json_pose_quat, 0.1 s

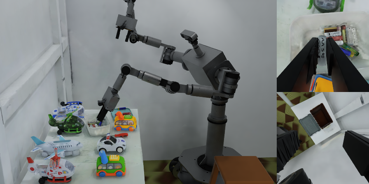R 416 -404 373, 31 3 -95, 65 -73 19, 72. L 751 280 78, 49 -5 -87, -10 -99 0, 13. Camera 1057 1743 766, -32 -88 -34, -94 34 0
{"right": {"position": [0.416, -0.404, 0.373], "rotation": [0.044, 0.919, 0.363, 0.150], "gripper": 0.072}, "left": {"position": [0.751, 0.280, 0.078], "rotation": [0.013, 0.966, -0.050, 0.254], "gripper": 0.013}}

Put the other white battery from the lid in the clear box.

{"right": {"rotation": [0.044, 0.919, 0.362, 0.150]}, "left": {"position": [0.750, 0.281, 0.061], "rotation": [0.014, 0.967, -0.050, 0.248], "gripper": 0.009}}
